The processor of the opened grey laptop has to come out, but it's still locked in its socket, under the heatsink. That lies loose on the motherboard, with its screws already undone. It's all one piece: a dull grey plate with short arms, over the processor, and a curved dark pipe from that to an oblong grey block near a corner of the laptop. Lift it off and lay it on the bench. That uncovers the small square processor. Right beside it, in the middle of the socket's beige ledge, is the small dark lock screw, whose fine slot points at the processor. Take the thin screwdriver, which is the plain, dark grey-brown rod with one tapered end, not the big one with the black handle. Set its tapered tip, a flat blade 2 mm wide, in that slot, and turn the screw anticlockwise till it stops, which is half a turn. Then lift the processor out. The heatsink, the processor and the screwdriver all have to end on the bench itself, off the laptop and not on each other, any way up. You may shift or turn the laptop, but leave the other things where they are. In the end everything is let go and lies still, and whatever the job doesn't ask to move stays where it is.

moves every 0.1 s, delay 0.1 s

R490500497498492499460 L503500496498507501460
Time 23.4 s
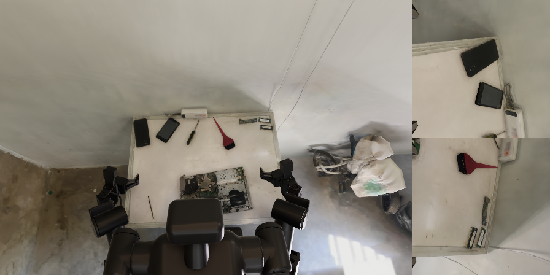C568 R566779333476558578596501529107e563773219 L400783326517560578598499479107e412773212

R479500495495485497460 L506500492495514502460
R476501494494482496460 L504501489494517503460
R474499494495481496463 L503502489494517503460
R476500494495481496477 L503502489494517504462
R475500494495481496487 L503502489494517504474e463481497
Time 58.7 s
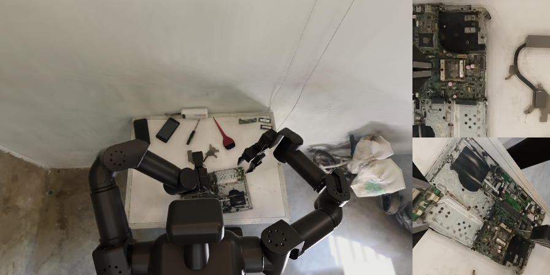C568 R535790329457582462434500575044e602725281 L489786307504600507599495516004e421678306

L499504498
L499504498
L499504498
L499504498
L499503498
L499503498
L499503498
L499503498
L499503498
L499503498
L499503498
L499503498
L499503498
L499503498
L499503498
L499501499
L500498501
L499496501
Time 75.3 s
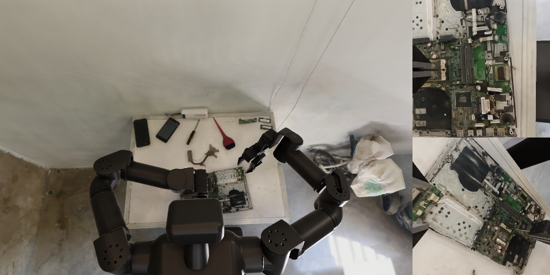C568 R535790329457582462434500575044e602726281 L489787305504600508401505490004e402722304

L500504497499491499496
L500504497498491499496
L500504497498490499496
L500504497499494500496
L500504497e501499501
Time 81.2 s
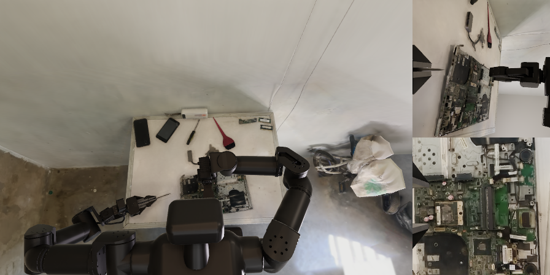C568 R490794315499600505401500487044e574726305 L431799294589525538539500408004e355720239

R498505498e497496503 L499507500
R499506499e498495502 L500507501
R500506501501499500500 L500508500
R500505501 L500506500
R500505500 L500506500
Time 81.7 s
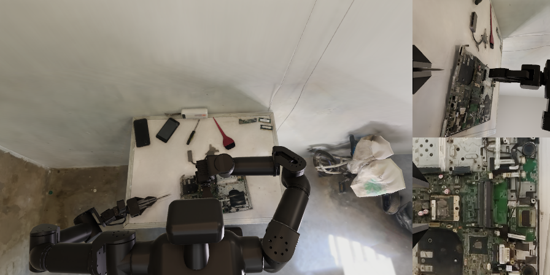C568 R489796315499600506401500485044e572725306 L430802294589525538540500408004e356724240

R500505500 L500506500
R499505499 L500506500
R499504500 L499504500
R500503500 L499502500
hold
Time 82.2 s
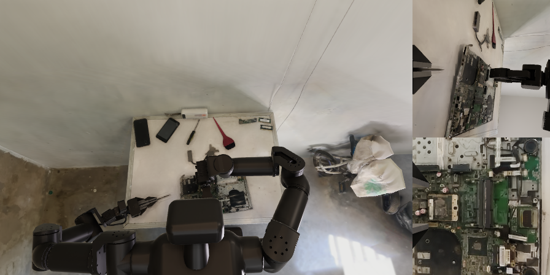C568 R489798315499600506401500485044e572726306 L430804294589525538540500408004e357726240

hold
hold
R499507499 L500500500500499500528
R498513499 L500500500500499500528
R498515498 L501500500500500500523
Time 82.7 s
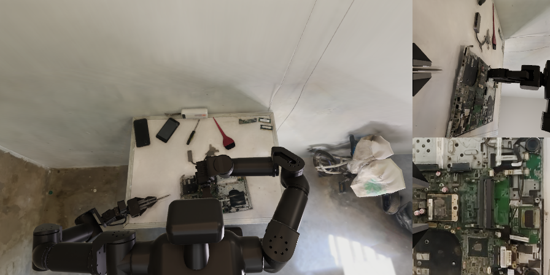C568 R488800315499600506401500485044e572727306 L430804294589525539540500408024e357725240

R499514499 L500500500500500500507
R499511499 L500489500
R500509499 L499479500
R500506500 L494471499
R500504500 L491472499
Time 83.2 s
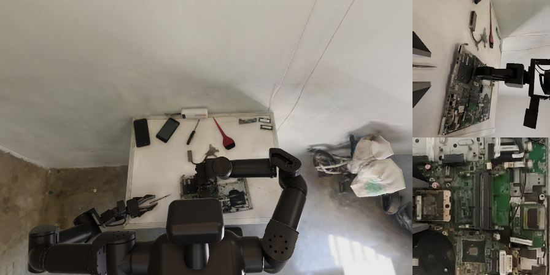C568 R488806315499600506401500485044e570729306 L430796293589525538540499408030e355719238

R499502500 L491477500
L492482500
R500501500 L493484500
L494487500
R500501499 L495489501
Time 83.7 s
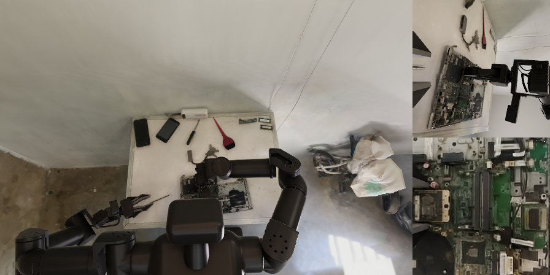C568 R488806315499600506401500485044e570729305 L427789292589525538540499408030e354712235

L495490501
L496492501
R499501500 L497493501
L497493501
L497493501
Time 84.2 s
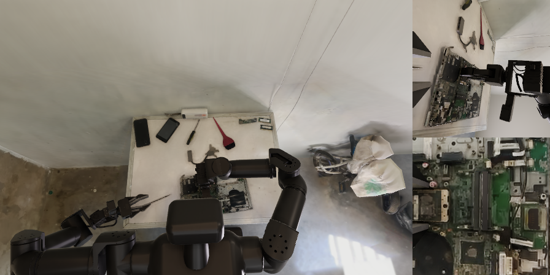C568 R488806314499600506401500485044e570729305 L426786291589525539540499408030e354708234

L497494501
L498495502
L498497502
L499499502
L499499502
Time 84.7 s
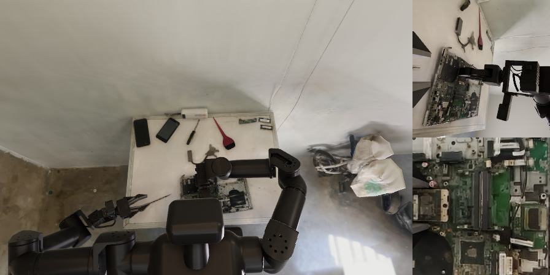C568 R488806314499600506401500485044e570730305 L425784291589525539540500408030e354707233

L499499502
L499499502
L499499502
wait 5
R501499500
hold
hold
hold
hold
R500500500500499500492
R500500500500499500492
R500500501500500500494
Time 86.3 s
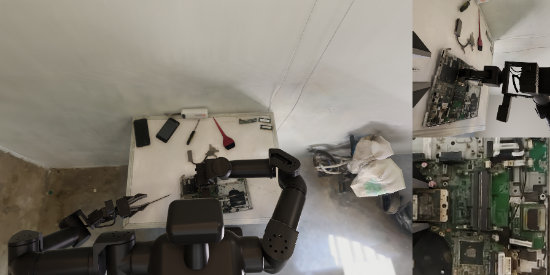C568 R488806314499600505401500484039e570729305 L425784292589525539540500408030e354707233

R500501501
hold
R500502501
R500502501500500500492
R500502500500500500492
R500502500500500500493
hold
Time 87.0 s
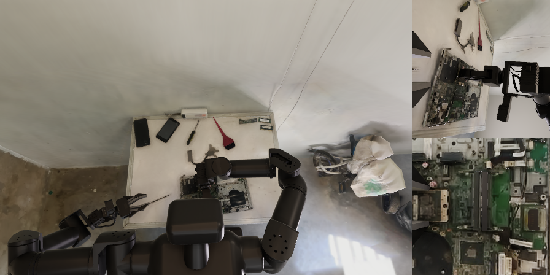C568 R488806314499600505401500484037e570729306 L425784292589525539540500408030e354707233

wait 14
R500500500
R500499500
R500497500
R500495500
R500492500
R500490500
R505485507
R510480514
R517486525
